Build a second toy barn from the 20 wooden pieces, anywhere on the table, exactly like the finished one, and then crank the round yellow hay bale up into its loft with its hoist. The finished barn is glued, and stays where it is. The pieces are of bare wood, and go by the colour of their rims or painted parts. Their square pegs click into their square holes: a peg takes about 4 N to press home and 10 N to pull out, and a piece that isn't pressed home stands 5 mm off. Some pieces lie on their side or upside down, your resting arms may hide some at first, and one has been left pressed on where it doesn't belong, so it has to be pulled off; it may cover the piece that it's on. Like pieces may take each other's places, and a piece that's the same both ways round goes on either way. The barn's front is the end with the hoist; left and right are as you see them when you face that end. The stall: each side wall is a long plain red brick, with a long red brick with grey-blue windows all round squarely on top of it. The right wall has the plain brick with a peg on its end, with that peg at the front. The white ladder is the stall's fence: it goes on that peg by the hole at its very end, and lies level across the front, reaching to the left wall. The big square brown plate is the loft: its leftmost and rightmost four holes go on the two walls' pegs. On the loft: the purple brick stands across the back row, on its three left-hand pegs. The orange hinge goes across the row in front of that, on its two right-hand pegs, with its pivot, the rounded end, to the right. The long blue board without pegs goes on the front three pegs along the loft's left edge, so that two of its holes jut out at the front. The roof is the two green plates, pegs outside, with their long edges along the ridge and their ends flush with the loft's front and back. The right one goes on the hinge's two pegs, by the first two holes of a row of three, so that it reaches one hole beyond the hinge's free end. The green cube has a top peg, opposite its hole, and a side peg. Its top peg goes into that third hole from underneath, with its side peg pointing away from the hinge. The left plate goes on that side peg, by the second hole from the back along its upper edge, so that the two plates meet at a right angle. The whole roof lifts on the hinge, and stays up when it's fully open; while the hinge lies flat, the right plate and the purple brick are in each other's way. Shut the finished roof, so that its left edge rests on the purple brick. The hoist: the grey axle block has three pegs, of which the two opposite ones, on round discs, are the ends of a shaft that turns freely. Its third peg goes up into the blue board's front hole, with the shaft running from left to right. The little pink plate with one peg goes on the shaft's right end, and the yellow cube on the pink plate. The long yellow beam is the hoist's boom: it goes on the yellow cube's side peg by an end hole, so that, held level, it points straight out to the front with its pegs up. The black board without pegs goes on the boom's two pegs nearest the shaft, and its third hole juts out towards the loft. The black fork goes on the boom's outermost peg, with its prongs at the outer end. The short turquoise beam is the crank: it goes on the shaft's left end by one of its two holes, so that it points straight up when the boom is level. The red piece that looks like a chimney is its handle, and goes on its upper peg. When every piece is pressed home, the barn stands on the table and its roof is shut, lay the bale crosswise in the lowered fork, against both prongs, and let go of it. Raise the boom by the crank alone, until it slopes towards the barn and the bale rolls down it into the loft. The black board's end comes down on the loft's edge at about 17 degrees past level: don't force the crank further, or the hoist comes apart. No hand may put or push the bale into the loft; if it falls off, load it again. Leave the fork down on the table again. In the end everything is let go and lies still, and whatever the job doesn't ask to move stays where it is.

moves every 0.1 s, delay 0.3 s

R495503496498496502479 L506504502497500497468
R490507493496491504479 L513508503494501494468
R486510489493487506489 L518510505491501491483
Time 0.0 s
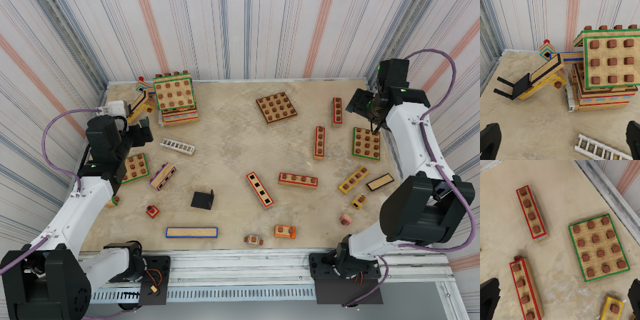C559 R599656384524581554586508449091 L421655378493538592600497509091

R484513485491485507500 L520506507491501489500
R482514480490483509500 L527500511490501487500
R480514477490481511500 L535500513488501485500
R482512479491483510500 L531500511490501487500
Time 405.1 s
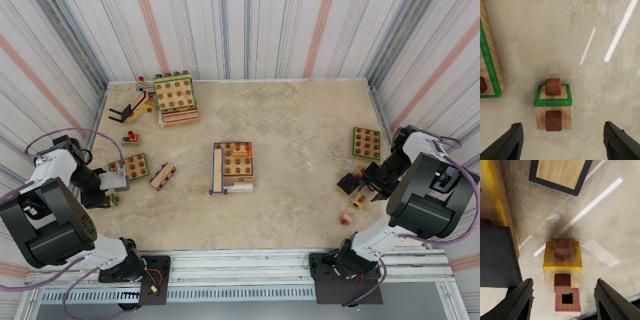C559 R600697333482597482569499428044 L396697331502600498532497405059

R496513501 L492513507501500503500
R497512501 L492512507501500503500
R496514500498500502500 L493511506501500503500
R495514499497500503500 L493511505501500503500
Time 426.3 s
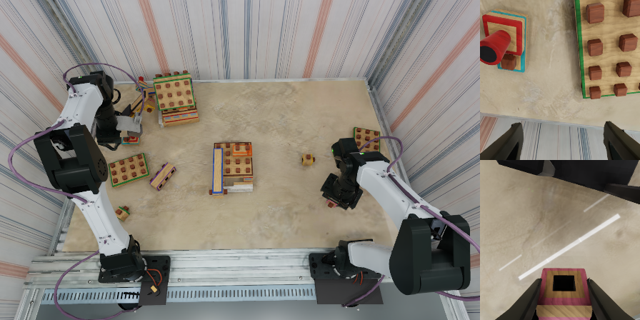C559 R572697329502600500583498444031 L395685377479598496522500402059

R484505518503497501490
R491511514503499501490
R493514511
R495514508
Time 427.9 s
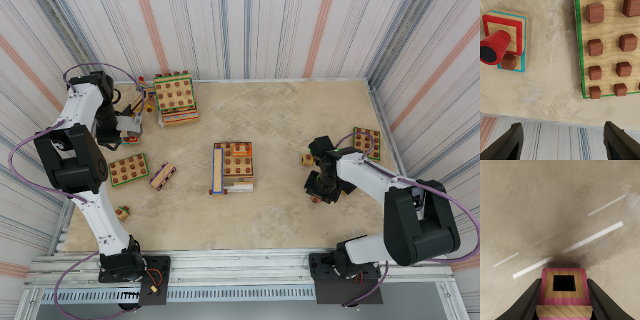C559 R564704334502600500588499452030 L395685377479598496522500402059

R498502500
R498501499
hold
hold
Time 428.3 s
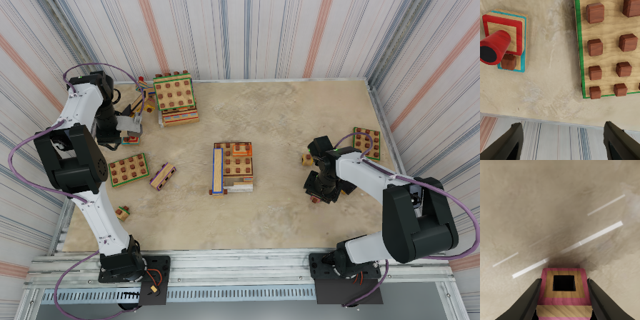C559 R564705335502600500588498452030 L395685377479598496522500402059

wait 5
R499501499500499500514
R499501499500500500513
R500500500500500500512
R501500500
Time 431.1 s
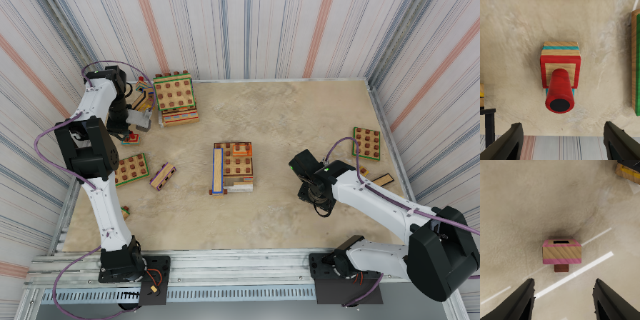C559 R561696330522594526587493452042 L398692392476597500504501400059

R500489504516499497500 L499504502
R503489506514500498500 L499502501
R504489508511501498500
R505489509509502498500
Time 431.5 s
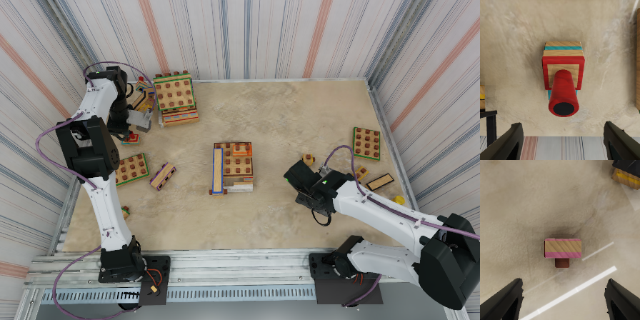C559 R560695329523591535588496452058 L397693392475597499503500400059

R504490508508501498500
R504491508507501498500
R504491507507501498500
R503492506506501498500
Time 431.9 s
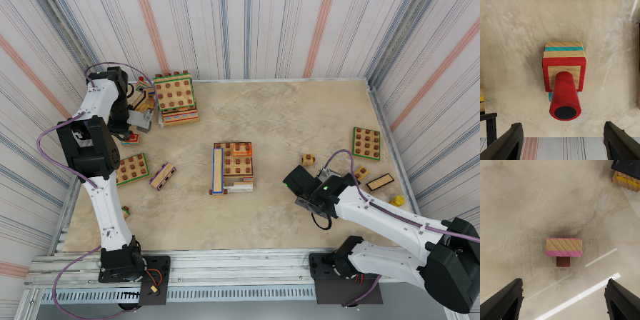C559 R560695329524589538588497452058 L397694392475597499502500400059

R502494504504500499500
R501497503
R501498502
hold
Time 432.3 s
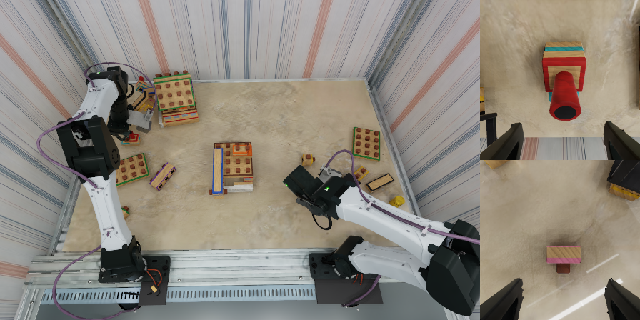C559 R561693330525587543587499451058 L397694392475597499502500400059

hold
hold
R499506504501499501500 L498506502
R498513508 L496513503501500500500
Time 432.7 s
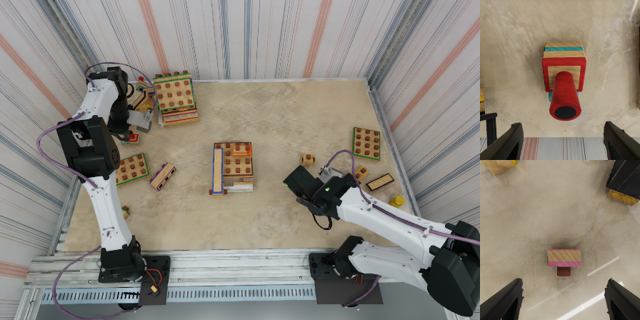C559 R561693331525586544587499451058 L397694392475597499502500400059

R500519508 L496520503
R501522508 L496526500
R500518506 L497525495
R500516505 L496525494497500499500
R500515505 L495524494497500499500
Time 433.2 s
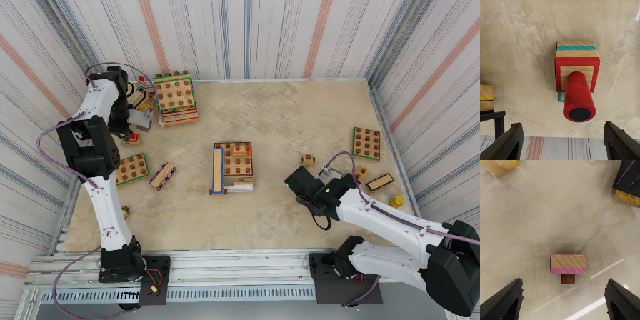C559 R561696333524586545587501451058 L397695395474597503502503400059

R502516504 L495524493496500499500
R503516503497499499500 L494524492496499499500
R502514502497499500500 L494523491496499499500
R501513501497498500500 L494520490496499499500
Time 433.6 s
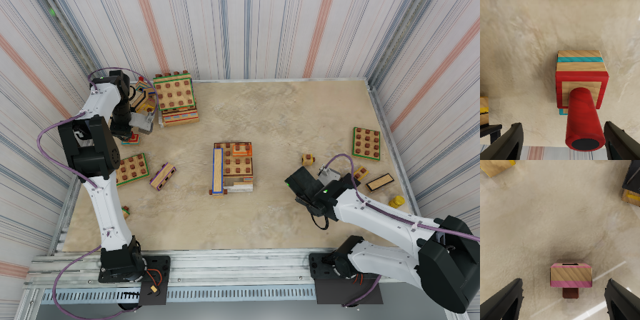C559 R562699334524585546587502451058 L397699395474597503501503400059

R502513499496499500500 L494519490496499499500
R502514498495499499500 L494519490496499499500
R502513498495499499500 L494519489495499499500
R501511497495499500500 L495517489495499499500
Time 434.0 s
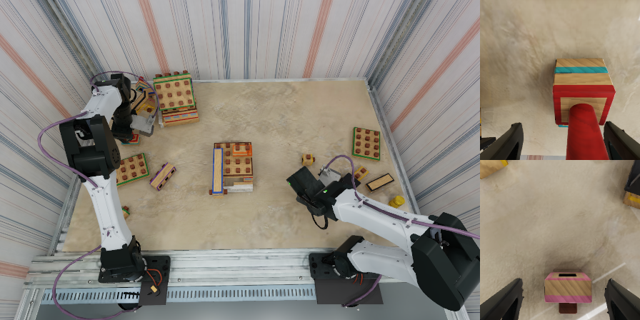C559 R563702336525585547587501450059 L396702395474597503501503400059

R500509497496499500500 L495515490495499499500
R499509496496498500500 L496513490496499499500
R499509496496498500500 L496512490496499499500
R499509496496498500500 L496512490496499499500
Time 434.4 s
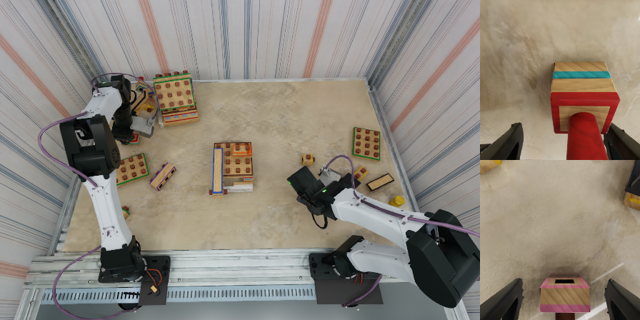C559 R564703336526585546587500450059 L396703395474597502501502400059

R498507496496499501500 L496510491496499499500
R498504497497499501500 L498507494
R499502498 L500504497
L501501498
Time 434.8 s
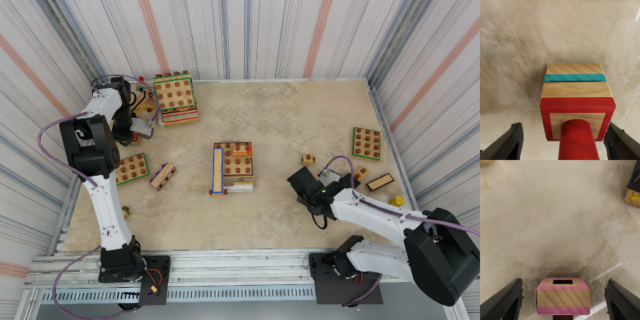C559 R564704335526586544587499451059 L395705393474597500502500400059

L501500499
L501500499
hold
hold
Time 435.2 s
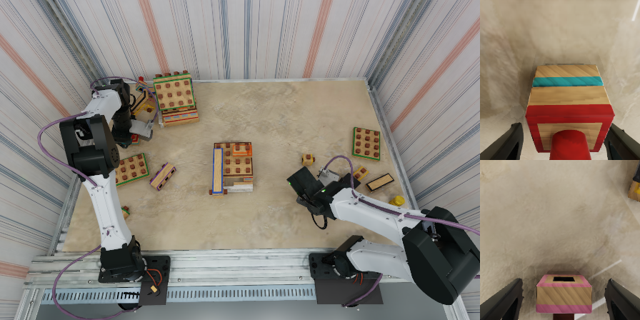C559 R564705335525587543587499452059 L394706392475597499502499400059

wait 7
R500500500500501500460 L501499499500500500460
R500500500500500500460 L501500499500500500460
R500500500500500500460 L501500499500500500460
R500500500500500500470 L501500500500500500470
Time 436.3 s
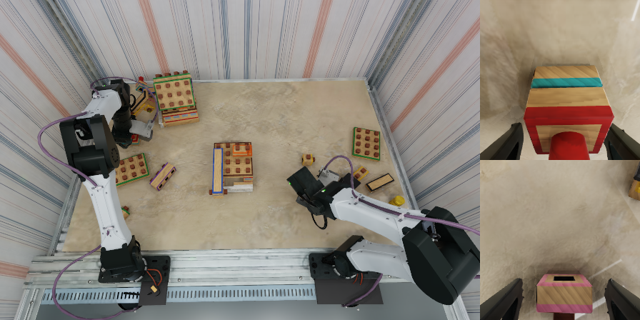C559 R564705335525587543588499452049 L394707392475597498502499400050

R500500500500500500470 L501500500500500500470
R500500500500500500470 L501499500500500500471
L501500499
L501500500
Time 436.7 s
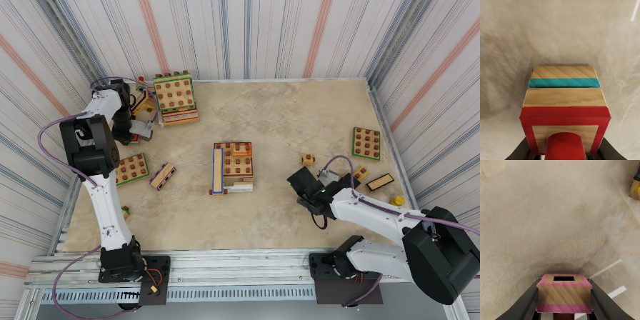C559 R564705335525587543588499452030 L394707392475597498502499400030

L500500500
L500499500
R502490497498500499490 L501488497499500500490
R505480493497500497490 L502478494497500499490
R503473495497499498490 L503471495498500498490
R499468499499498500490 L504466501501500498490
R494471501499494500490 L508469505505500496490
R491476500497491500490 L514472506506499494490
R486478499494486500490 L523472506508499490490
R482477500493482500490 L530467507510499486490
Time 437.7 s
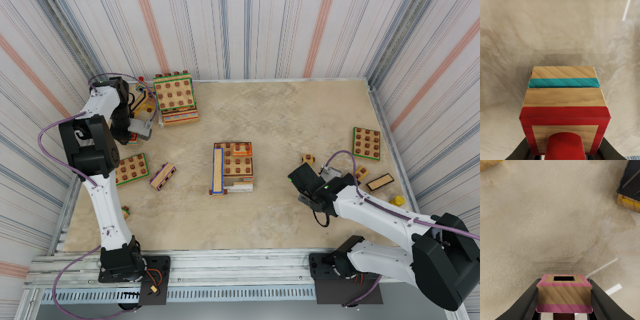C559 R564699335526587542588497452031 L395703390475597494502494400030

R477474501492478500490 L539461506512498482490
R473473500491475500490 L547457504513497479490
R478479498492479500490 L541462502511497482490
R478483497492479499490 L544466499510497480490
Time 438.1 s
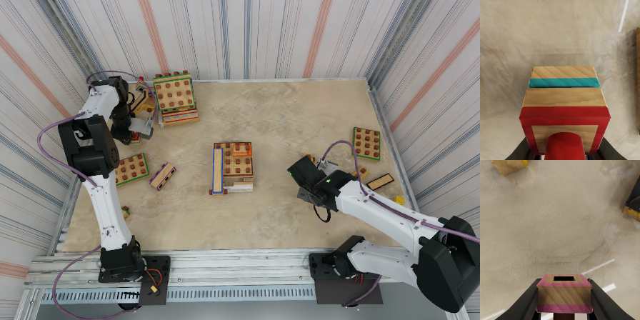C559 R560693336520589541593495464031 L400700390486599496502496400030

R479485496492478499490 L547469498510497478490
R479485497493480500490 L543471498509497480490
R476484499494478501490 L547470500511498478490
R473484499494476501490 L551470501513498476490
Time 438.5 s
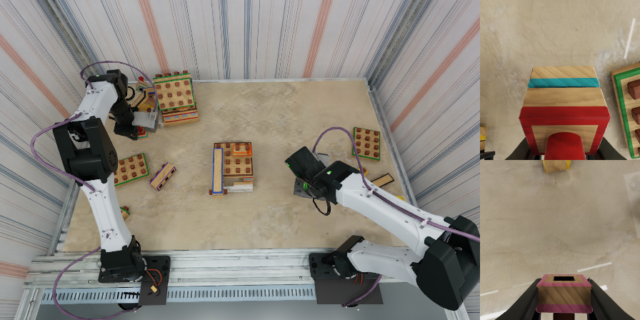C559 R554687337513591539598493483031 L411695389502600501504501400030

R476487498495479501490 L543473502512498479490
R475488498496478502490 L545474502513498478490
R474489498496477502490 L547475502514498476490
R476490498496480502490 L542477501513498479490
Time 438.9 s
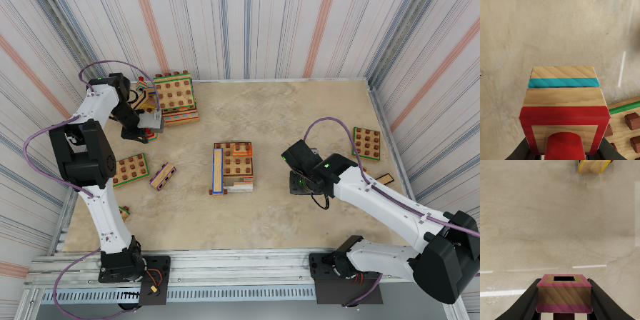C559 R549684338506593537600493500031 L421692384518598502505501400030

R473490500497478503490 L544474500513499477490
R471491500497477504490 L545473499514499476490
R472491500498479504490 L541474499513499478490
R470491500499478504490 L542473495512500476490
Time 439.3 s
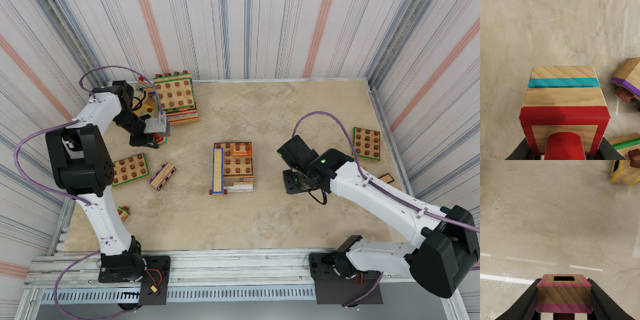C559 R543683338500594534598494518031 L431692379535594505507503400030

R469491500499477504490 L544471494512500474490
R471491501500479505490 L539472494511500477490
R469490502500478506490 L540471491511501475490
R467490502501476507490 L541470489512501474490
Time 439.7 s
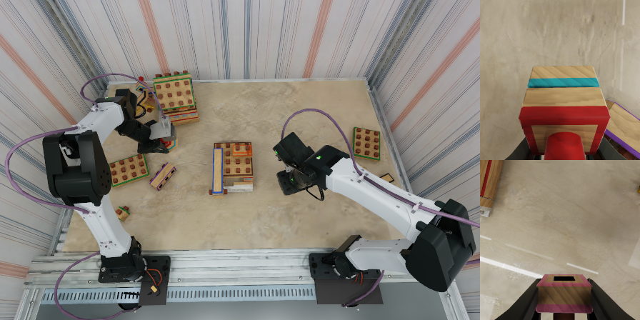C559 R538683337493596529592495538031 L442691373553584508509504400030

R467489504502479507490 L536471490511501476490
R464489504502477508490 L536473487511502475490
R462488504503476508490 L536474487512502473490
R465488504503479508490 L531476489511502476490
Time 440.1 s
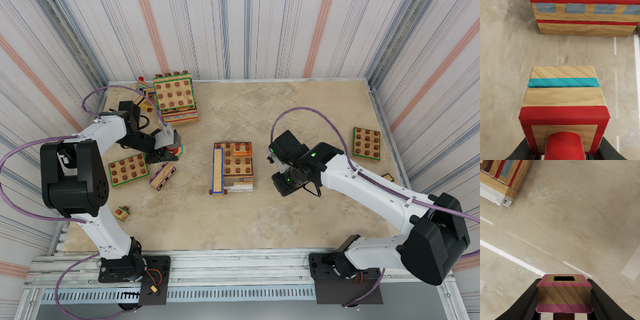C559 R533683337488596524584497554031 L452690364567574508509502400030

R465488503503478509490 L530479487511503475490
R464488503503477510490 L530481486512504474490
R465488504504479509490 L527483485511504475490
R464489504504479510490 L525484481510505476490
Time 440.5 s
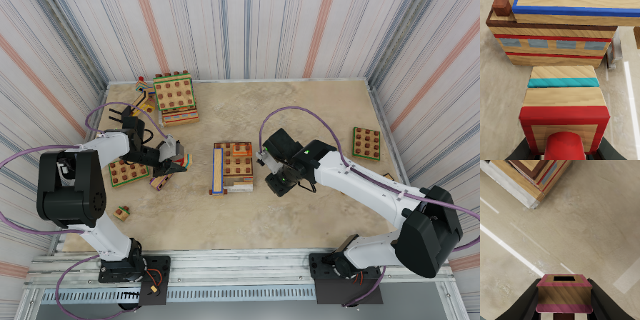C559 R528683337483596521574499567031 L458691357578562508509501400030

R464489503504479510490 L522483480510505476490
R463489503504478510490 L521485475509505476490
R459491503505475511490 L519485473507505477490
R455493503506472513490 L517485474507504479490
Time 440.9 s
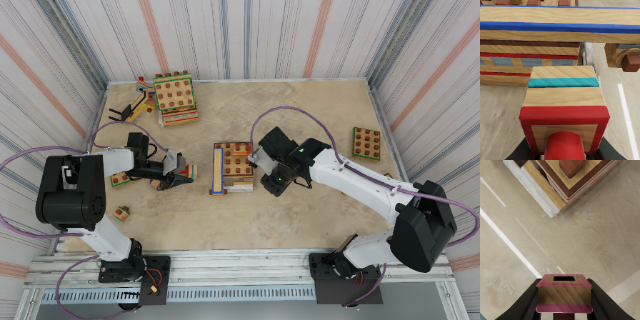C559 R522683337476596517560501580031 L465695346589546506507499400030

R453497502507470514490 L516481485508503483490
R452500502507469514490 L517480495508502487490
R452503500507469515490 L517478503509502490490
R455505499507470515490 L515479504509503491490
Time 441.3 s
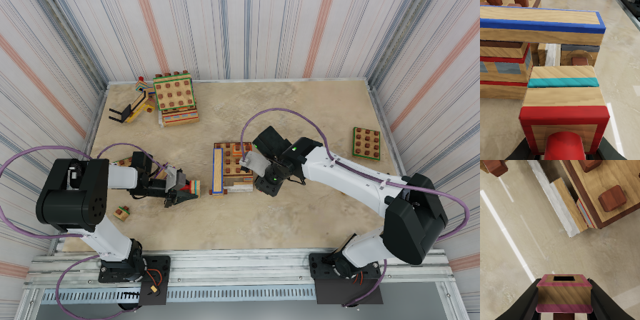C559 R515686337469594512541502591031 L469698334594533503505493400030

R462500498506477514490 L511479505508503492490
R467501496505479512490 L508479506507502493490
R471503494504481511490 L506480505507502493490
R474506493503483509490 L506481504507502493490
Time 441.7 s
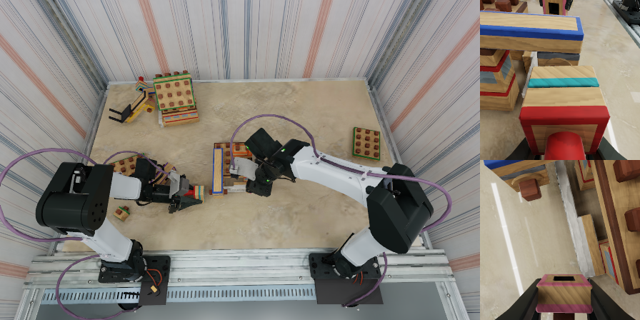C559 R507689337460591507517500599031 L472698333595531503505494400030

R477506492502485508490 L505481503507503493490
R478503492501489507490 L505481502507503493490
R479502492500491506490 L504483502507503494490
R480502493499494506490 L503488502505502496490
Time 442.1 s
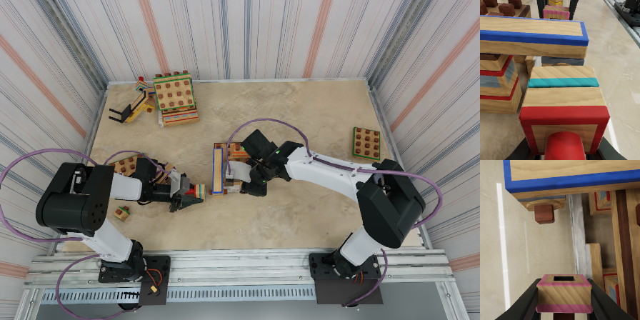C559 R502692337455589504504497600031 L473697333595530503505494400030

R479500494499495505490 L502494501502501498490
R478497495499496505490 L501498501
R479495495499496506490
R481492498500497506490
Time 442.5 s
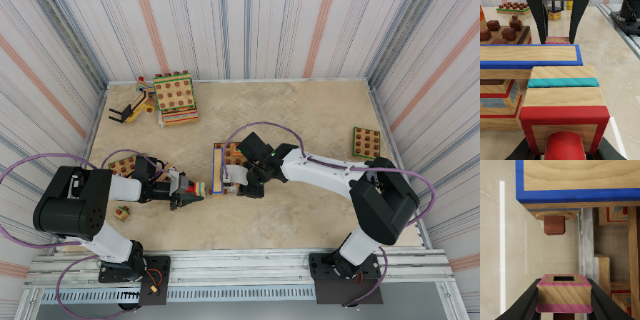C559 R500694336455589502500497600031 L474693334597525503503500400030

R482489501500498507490
R482489501500498507490
R482489501500498507490
R482489501500498507490
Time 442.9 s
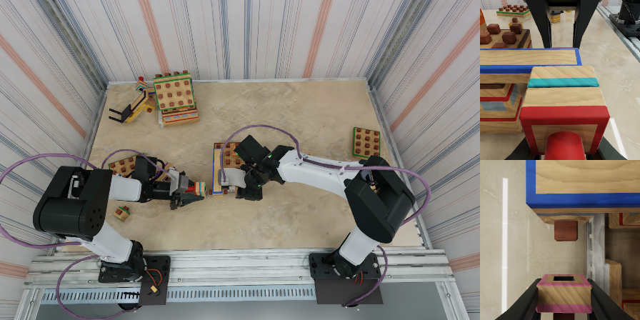C559 R499695335456590501498498600031 L474693334597525502503500400031

R485491500500498506490
R490494499500499504490
R495498499
R498499500
hold
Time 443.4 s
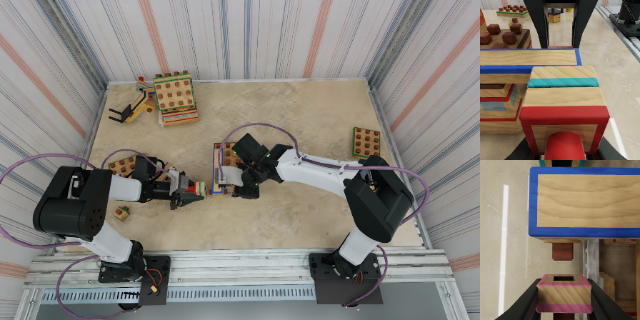C559 R496693335451587500496497600031 L474693334597525502503500400031

hold
hold
hold
R499501500
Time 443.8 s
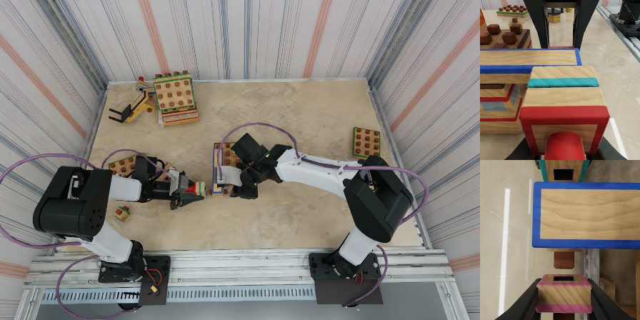C559 R495693335451587500497498600031 L474693334597525502503500400031

R497501500499500499490
R497501500
R498501499
R501501498
R502501498
R502501498
R502502498
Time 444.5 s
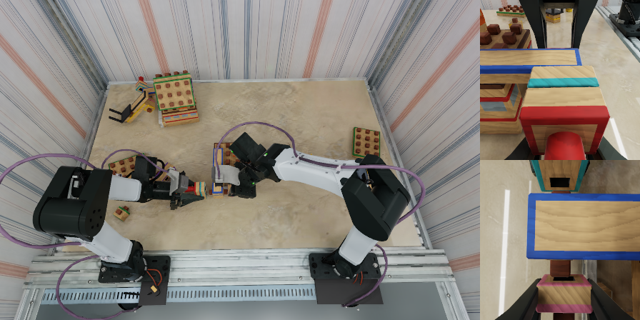C559 R493693335450587500497498600031 L474693334597525503503500400031

R502502498
R502502498
R502501498
R502501498
R502501498
R503501499
R503501499
R502501499
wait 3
R500500501
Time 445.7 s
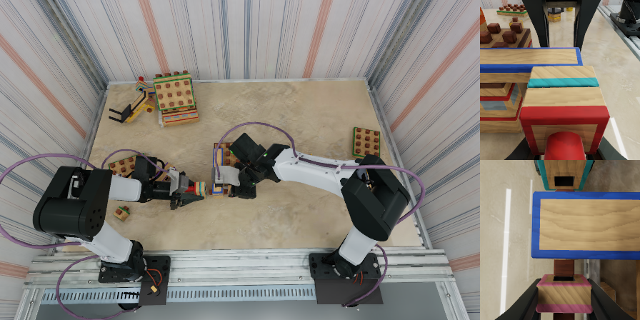C559 R494693335451587499497499600031 L474693334597525503503500400031

R499500501501501500490
R498500501
R497500501
R496500501
R495500502
R496500503
R497500503
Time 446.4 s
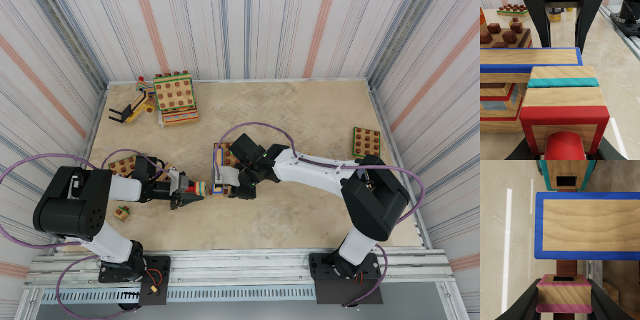C559 R494693334451587499497500600031 L474693334597525503503500400031

R497500503
R497500503
R497500503
R497500503
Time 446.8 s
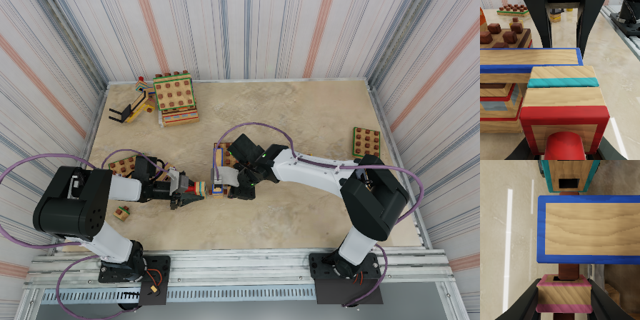C559 R493693334451587499497500600031 L474693334597525503503500400031

R498499503
R498499503
R498498503
R498498503
R498498503
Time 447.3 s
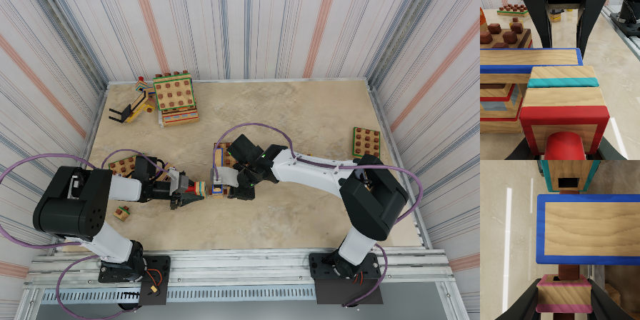C559 R493693334452588499497500600031 L474693334597525503503500400031

R498498503
R498498503
R498498503
R498499502
R498498502
R499499502
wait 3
R499500499
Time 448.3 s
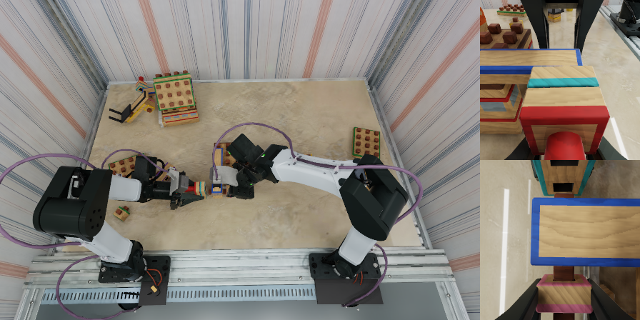C559 R492693335451587501498498600031 L474693334597525503503500400031

R497500499499501501490
R497500499
R498500499
hold
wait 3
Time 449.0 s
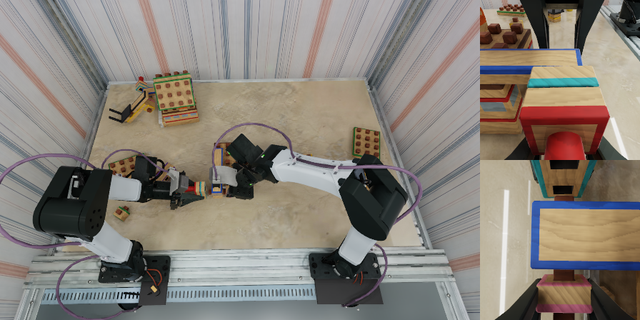C559 R492693335451587501498498600031 L474693334597525503503500400031

hold
L502500501501501499490
L504501501502502499490
L504501501
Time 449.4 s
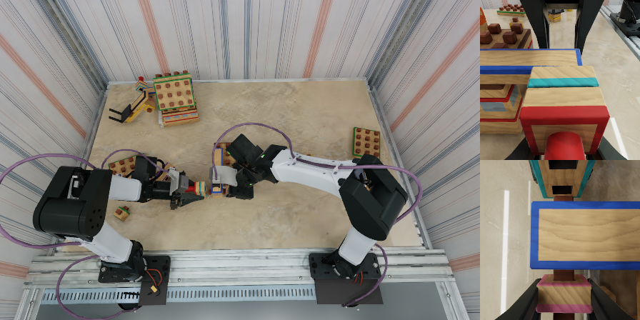C559 R492693335451587501499498600031 L474693334597525503503500400031

L502501502
L500502502
L500502502
L500502501
